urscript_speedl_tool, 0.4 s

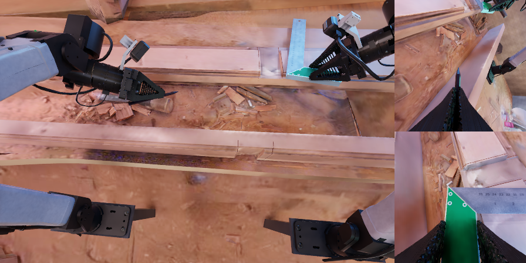R 279 414 321, -69 72 5, 31 24 92, 40. L -109 407 262, 87 50 -3, 40 -72 -56, 6. Camera 569, -4 93 37, 100 4 0

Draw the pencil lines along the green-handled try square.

speedl(in_tool([0.066, -0.042, 0.077, 0.06, -0.01, -0.09]), a=5) # right
rq_move(255) # right
speedl(in_tool([0.094, -0.031, 0.041, 0.10, 0.03, -0.72]), a=5) # left
rq_move(255) # left
